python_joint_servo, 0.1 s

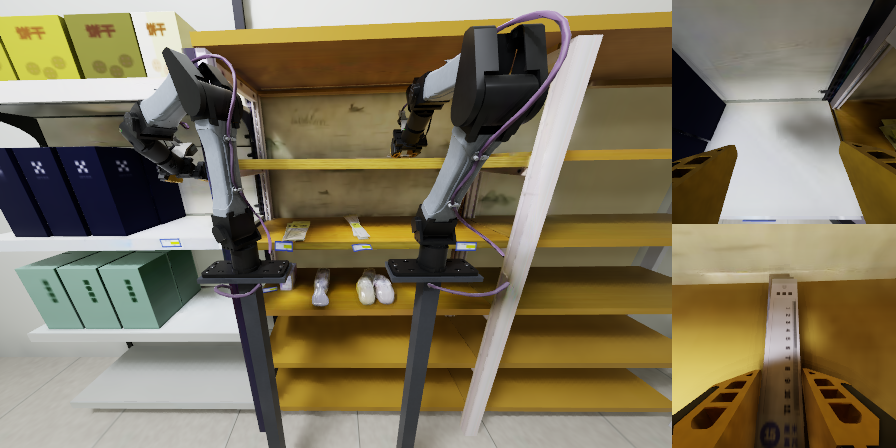R joints -1 59 64 -41 -2 0, 317 -232 279, 81 1 -59, 1 -100 -2, 35. L joints 64 90 73 -40 48 48, 272 511 209, 83 0 -56, 1 -100 1, 93. Camera -445 -4 264, 95 2 -31, 1 -100 -2
right.servo_j([-0.015, 1.035, 1.118, -0.716, -0.029, -0.001])
right.gripper.move(0.035)
left.servo_j([1.121, 1.565, 1.268, -0.698, 0.844, 0.839])
left.gripper.move(0.093)

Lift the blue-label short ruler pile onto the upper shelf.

right.servo_j([-0.003, 1.052, 1.076, -0.672, -0.001, 0.003])
right.gripper.move(0.000)
